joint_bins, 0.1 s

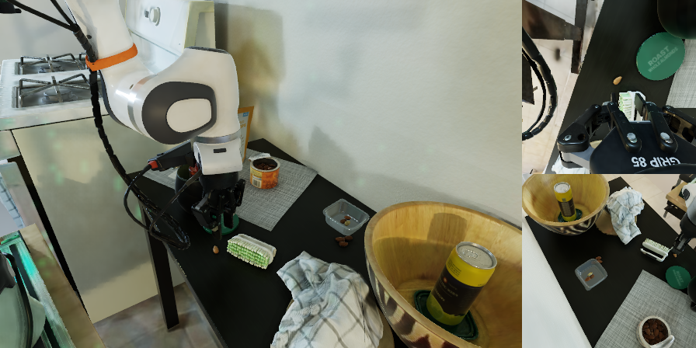R joints 25 8 -31 -157 -5 164 75, 385 -58 65, -2 -8 -100, 97 23 -4, 37. Camera 95 -437 502, 61 58 -54, 71 -70 5

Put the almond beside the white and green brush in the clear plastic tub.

124 134 135 129 137 132 121 108
